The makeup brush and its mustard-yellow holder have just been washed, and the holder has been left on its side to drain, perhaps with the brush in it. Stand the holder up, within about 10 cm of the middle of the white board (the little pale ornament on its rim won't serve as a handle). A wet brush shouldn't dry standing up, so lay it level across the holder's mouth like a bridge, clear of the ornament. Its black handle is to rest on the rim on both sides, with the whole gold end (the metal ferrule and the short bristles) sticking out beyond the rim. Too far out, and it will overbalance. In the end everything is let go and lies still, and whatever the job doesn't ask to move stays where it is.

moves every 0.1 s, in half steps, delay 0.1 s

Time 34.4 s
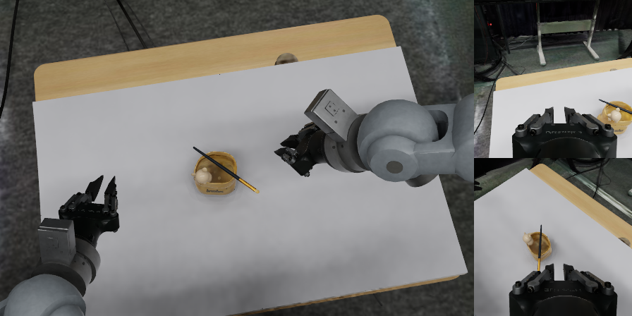C572 R517732329458586529558500582015e631631299 L447738320508560580600498491019e383643208

hold
hold
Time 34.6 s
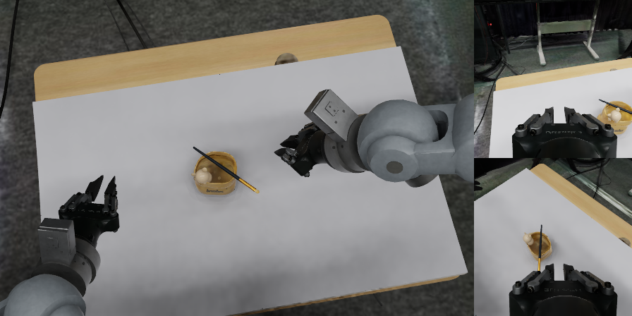C572 R517732329458586529558500582015e631631299 L447738320508560580600498491019e383643208

hold
hold
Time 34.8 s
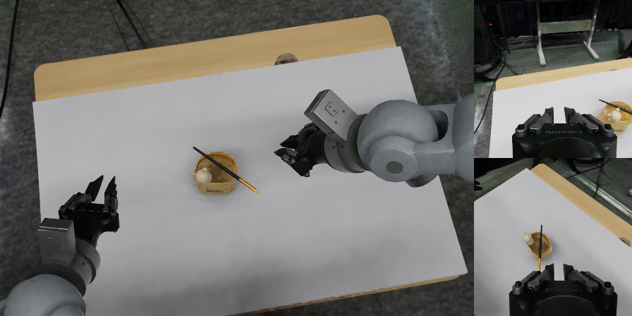C572 R517732329458586529558500582015e631631299 L447738320508560580600498491019e383643208

hold
hold
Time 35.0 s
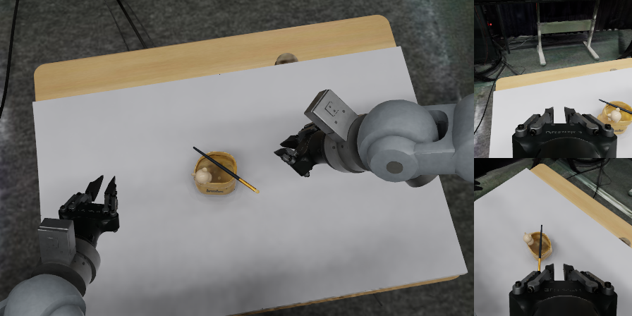C572 R517732329458586529558500582015e631631299 L447738320508560580600498491019e383643208

hold
hold
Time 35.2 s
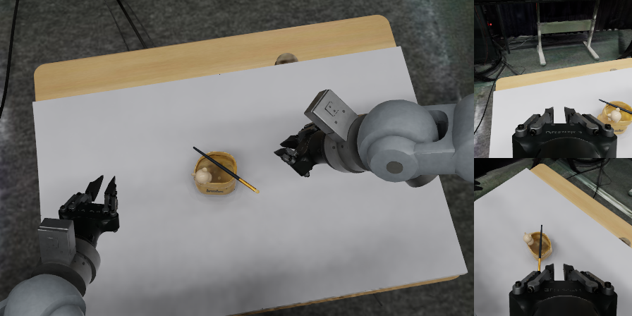C572 R517732329458586529558500582015e631631299 L447738320508560580600498491019e383643208

done
